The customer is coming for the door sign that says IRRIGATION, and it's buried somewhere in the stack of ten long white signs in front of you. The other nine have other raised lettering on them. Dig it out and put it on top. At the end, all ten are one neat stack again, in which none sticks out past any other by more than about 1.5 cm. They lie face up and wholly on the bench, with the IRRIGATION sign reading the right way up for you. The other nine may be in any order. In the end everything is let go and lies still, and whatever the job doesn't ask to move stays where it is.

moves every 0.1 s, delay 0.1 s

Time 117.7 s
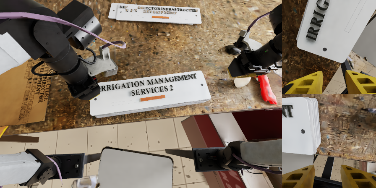C568 R584602305481598497597519513032 L465596291505600501556498417028

L474492487499495506500
L474492486500496506500
L475492486500496506500
L477493487499496506500
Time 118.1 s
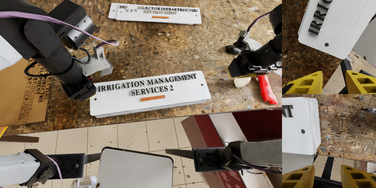C568 R584602305481598497597519513032 L462595290505600501559498419028

L480493488499497506500
L482494489499498506500
L483494489499498506500
L483494489500498506500
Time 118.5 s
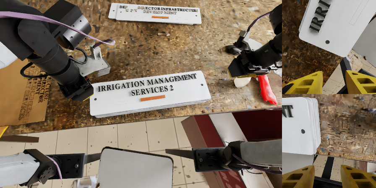C568 R584602305481598497597519513032 L461595290505600501560498420028

L483494489499498506500
L485495490500499506500
L488497493500499505500
L493499496500499503500
